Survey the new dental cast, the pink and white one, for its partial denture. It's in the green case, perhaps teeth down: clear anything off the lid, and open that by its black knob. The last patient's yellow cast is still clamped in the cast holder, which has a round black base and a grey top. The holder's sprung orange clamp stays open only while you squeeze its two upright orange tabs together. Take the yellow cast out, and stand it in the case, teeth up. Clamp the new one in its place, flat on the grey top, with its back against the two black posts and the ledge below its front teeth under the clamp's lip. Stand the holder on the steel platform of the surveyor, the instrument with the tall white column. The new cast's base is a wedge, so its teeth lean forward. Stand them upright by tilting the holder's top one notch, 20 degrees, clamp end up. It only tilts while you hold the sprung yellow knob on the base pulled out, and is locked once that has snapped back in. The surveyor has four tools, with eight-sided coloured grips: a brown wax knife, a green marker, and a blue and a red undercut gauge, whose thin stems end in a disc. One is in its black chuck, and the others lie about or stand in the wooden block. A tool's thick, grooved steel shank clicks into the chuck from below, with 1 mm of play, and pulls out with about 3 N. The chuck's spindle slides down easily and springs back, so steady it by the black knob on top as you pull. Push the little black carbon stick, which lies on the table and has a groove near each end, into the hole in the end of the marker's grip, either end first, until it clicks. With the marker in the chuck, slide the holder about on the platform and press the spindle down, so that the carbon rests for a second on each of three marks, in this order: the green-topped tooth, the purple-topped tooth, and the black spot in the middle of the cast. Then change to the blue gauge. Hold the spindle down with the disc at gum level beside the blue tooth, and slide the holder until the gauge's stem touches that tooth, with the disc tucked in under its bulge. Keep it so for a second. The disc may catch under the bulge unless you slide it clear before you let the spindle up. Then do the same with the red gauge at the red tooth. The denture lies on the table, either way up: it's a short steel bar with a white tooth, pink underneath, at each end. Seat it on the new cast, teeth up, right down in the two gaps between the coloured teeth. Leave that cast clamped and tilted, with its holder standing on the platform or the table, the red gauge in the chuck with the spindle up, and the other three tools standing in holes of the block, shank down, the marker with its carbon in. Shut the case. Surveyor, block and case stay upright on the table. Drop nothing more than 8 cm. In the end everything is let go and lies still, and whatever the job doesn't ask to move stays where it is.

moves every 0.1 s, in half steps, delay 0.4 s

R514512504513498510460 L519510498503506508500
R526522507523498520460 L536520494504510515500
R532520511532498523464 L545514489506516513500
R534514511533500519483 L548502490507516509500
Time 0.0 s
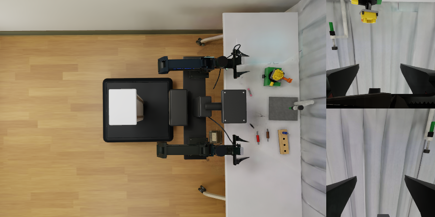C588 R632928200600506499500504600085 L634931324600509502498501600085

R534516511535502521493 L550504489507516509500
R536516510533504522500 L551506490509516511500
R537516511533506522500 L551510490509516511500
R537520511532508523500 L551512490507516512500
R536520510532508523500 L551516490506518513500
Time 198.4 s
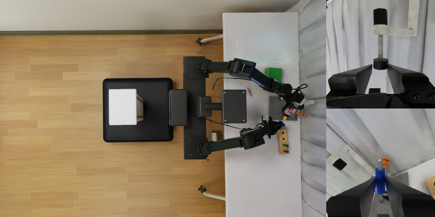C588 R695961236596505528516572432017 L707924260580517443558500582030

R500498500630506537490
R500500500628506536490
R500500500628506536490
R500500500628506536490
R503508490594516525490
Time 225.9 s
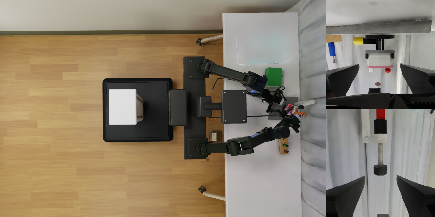C588 R700925256573518566433500574056 L704979263589512456544500590084

L499512496
L498508497
L496508498
L495508497
L495508497
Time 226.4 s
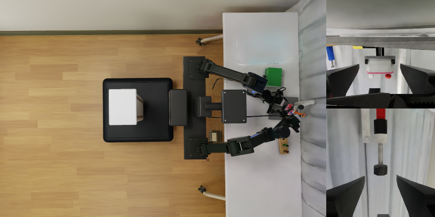C588 R700925256573518566433500574056 L706982262589512456544500590084

L496508498
L497506500
L498504501
hold
hold
hold
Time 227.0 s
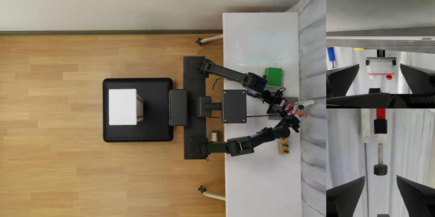C588 R700925256573518566433500574056 L706982262589512456544500590084

hold
R513504510 L518500491
R526506523 L535500483
R532512531 L544500478500498500500
R531516529 L542502479
R521512517 L527504486
R509510505500500503460 L511504494501500502466
R504508499500500503460 L503502498500500500466
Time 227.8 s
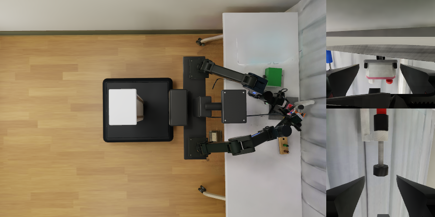C588 R703925258573517567432501574056 L710982260589512456544500590084

R503508500500500503474 L502498499500500500479
R500508500501498502489 L502498499500500500483
R500508500501498502489 L502498499500500500483
R501506502500498500489 L502498499500500500483
R501504502
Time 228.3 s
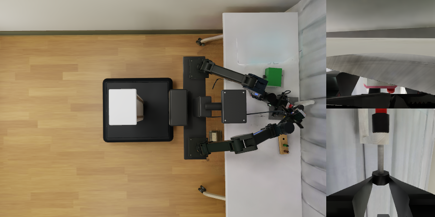C588 R707926261573517566433500574028 L715983258589513457544500590068

hold
hold
hold
L502496499
L500496500
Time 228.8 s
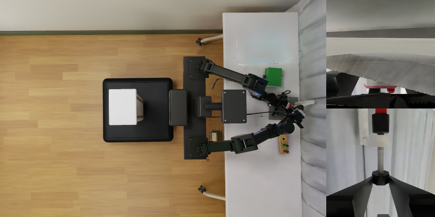C588 R707927261573518567432500574028 L715983257589513457544500590068

R500506500 L489496499500504500490
R500514500 L479496499500510500490
R500510500 L483496498500508497490
R500510500 L482496497500510497490
R499510498 L479496496500510497490
R499512498 L479496496500512500490
R500508500 L481496495500512500490
R500506500 L481496495499512498490
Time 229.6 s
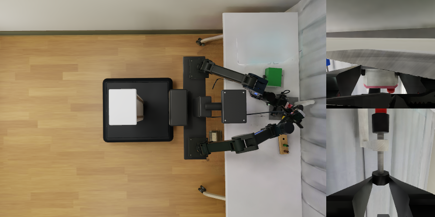C588 R707928261572518567432500573028 L712983258588513455546501589068

L481496495500512497490
L482496494500512497490
L488496494500508500490
L491496495500506500490
L493496495
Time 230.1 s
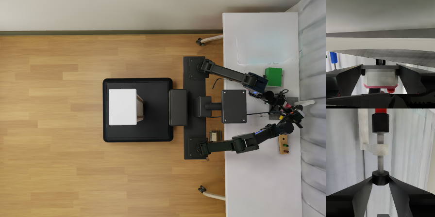C588 R707930261572517567432500573028 L709983258585513450551501586068

L495496494
L495496494
L495496494
L496496495
L496496495
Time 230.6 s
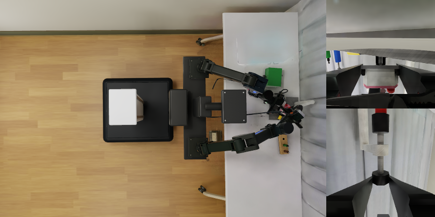C588 R707930261572517567432500573028 L707983258584514448553501585068

L498496497
L500496497
L500496497
L500496497
hold
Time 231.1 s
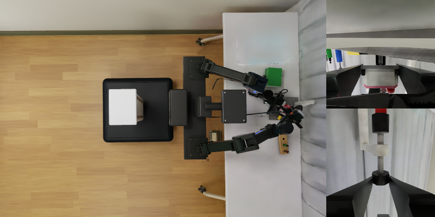C588 R707930261572517567432500573028 L707983258583514447554500584068

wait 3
R502508499
R502514499
R500512500
R500512500
R500514497
R500514497
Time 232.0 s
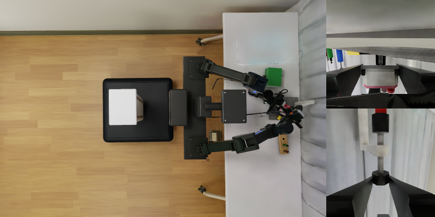C588 R707931261572517567432500573028 L707983258583514446554500584068

R500514500
R500516500
R502516499
R500510500
R500504500
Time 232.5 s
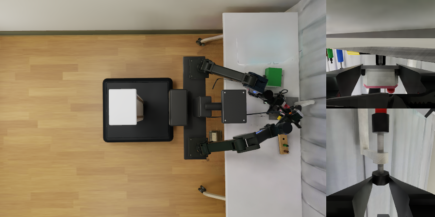C588 R707933261572517567432500573028 L707983257583514446554500584068

hold
hold
L500498497
R500504500 L502498493
L504498489
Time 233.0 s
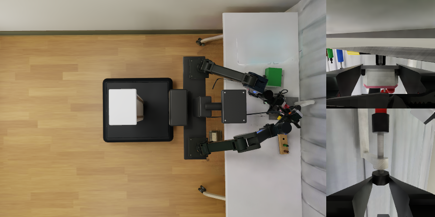C588 R707935261572517567432500573028 L707983257583514446554500584068

L504498489
L504498492
L505498493
L505498496
hold
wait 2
